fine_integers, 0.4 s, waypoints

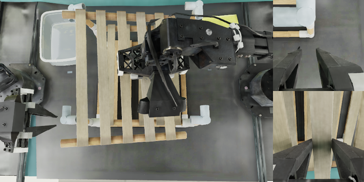R -12 -11 298, 1 18 -98, -7 98 18, 23. L -132 240 241, 0 -65 -76, -100 0 -1, 18. Camera -163 -1 811, 20 2 -98, 1 -100 -2
-1247,-1082,29835,-1095,31088,2789,2303,-13171,24017,24081,18073,-18209,6759,1764

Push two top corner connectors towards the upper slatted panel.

1503,-1429,29957,-515,31209,2797,0,-13180,24012,24092,18068,-18197,6749,1704
